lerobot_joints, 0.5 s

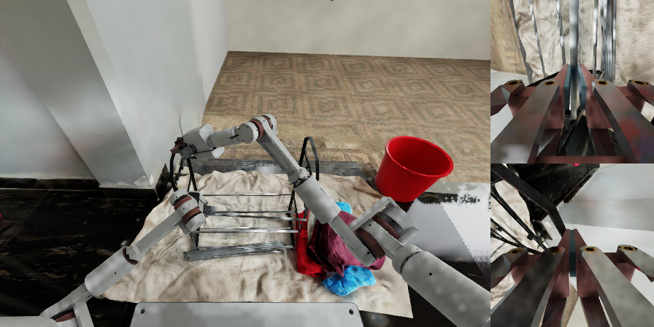R joints 152 -104 -126 -60 42 62 -105, 662 224 561, 44 71 -55, 28 47 84, 0. L joints -102 -90 143 -104 9 94 42, 583 150 319, 43 -3 -90, -90 5 -44, 8. Torso joints 106. Base. Camera 113 1 1051, 71 0 -71, 0 -100 0
{"right_j1.pos": 152.0, "right_j2.pos": -104.4, "right_j3.pos": -126.0, "right_j4.pos": -60.5, "right_j5.pos": 42.4, "right_j6.pos": 62.0, "right_j7.pos": -104.9, "right_grip.pos": 0, "left_j1.pos": -102.2, "left_j2.pos": -89.6, "left_j3.pos": 142.8, "left_j4.pos": -104.3, "left_j5.pos": 9.3, "left_j6.pos": 94.0, "left_j7.pos": 42.0, "left_grip.pos": 10, "t1.pos": 105.8, "forward.pos": 0.0, "left.pos": 0.0, "turn_left.pos": 0.0}

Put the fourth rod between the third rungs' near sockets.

{"right_j1.pos": 152.8, "right_j2.pos": -104.7, "right_j3.pos": -126.1, "right_j4.pos": -59.9, "right_j5.pos": 42.0, "right_j6.pos": 63.4, "right_j7.pos": -104.3, "right_grip.pos": 0, "left_j1.pos": -102.1, "left_j2.pos": -89.2, "left_j3.pos": 142.6, "left_j4.pos": -104.7, "left_j5.pos": 9.1, "left_j6.pos": 94.0, "left_j7.pos": 42.1, "left_grip.pos": 0, "t1.pos": 105.8, "forward.pos": 0.1, "left.pos": 0.1, "turn_left.pos": 0.0}
